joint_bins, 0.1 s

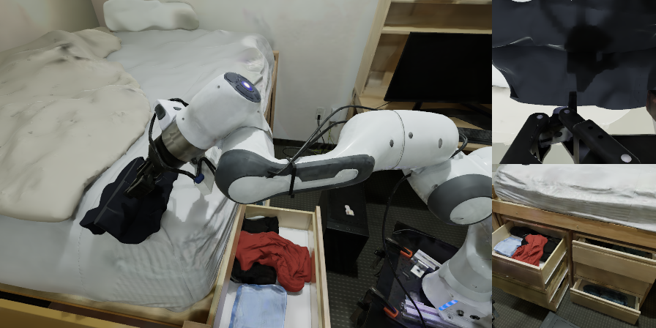R joints 29 41 5 -52 -5 140 0, 779 477 81, 62 38 -69, -52 85 0, 70. Camera 340 667 484, 43 -62 -65, -82 -57 0

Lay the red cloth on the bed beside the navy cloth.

127 113 128 112 129 129 128 203
